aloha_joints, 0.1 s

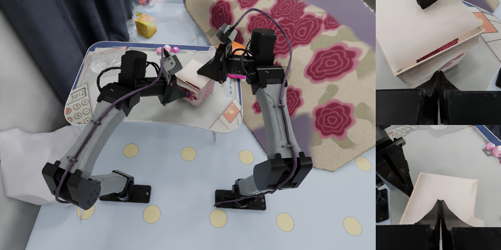R joints 7 83 94 -37 -64 -15, 324 -39 119, 28 94 -19, 94 -31 -15, 0. L joints -19 70 75 -33 44 14, 277 18 53, 38 -86 -34, -89 -44 9, 0. Camera -171 -14 638, 49 1 -87, 5 -100 2
[-0.332, 1.218, 1.303, -0.572, 0.760, 0.249, 0.00, 0.129, 1.455, 1.649, -0.642, -1.115, -0.263, 0.00]

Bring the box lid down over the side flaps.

[-0.331, 1.215, 1.306, -0.568, 0.761, 0.250, 0.00, 0.149, 1.418, 1.613, -0.567, -1.165, -0.340, 0.00]
